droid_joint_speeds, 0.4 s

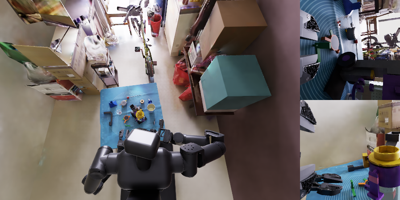R joints -32 -62 90 -137 -124 -8 -4, 204 70 261, 23 92 -33, -16 -29 -94, 62. L joints 34 27 -27 -76 10 -44 22, 235 223 47, 95 -10 -28, -12 -99 -5, 28. Camera 74 -34 1341, 35 0 -94, -2 -100 -1

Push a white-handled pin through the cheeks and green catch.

[0.00, 0.00, 0.00, 0.00, 0.00, 0.00, 0.00, 0.23, -0.01, 0.56, -0.03, -0.19, 0.25, 0.13, -0.56, 0.65]
